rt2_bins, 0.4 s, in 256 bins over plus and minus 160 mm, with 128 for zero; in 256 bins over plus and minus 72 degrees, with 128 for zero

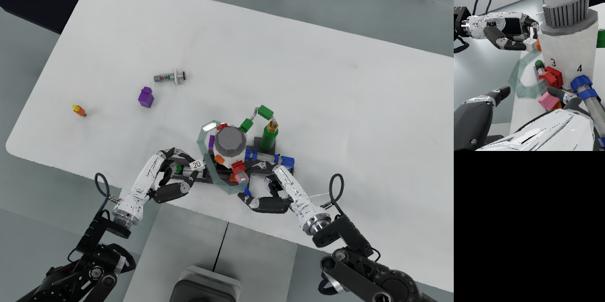R 356 -5 121, -19 92 -34, 95 9 -29, 48, tips -1 95 197, -1 171 206, -11 117 143, -31 122 144, -48 129 144. L 348 106 130, 60 -78 -17, 79 61 0, 17, tips 26 107 197, 28 156 205, 31 119 145, 50 121 142, 66 128 140. Camera 241 -21 760, 25 12 -96, 36 -93 -2

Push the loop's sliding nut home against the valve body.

0 128 128 126 128 128 128 109 128 128 128 128 128 128 128 128 128 128 128 128 128 128 128 129 129 128 128 128 128 255 128 128 128 128 128 128 128 128 128 128 128 128 128 128 128
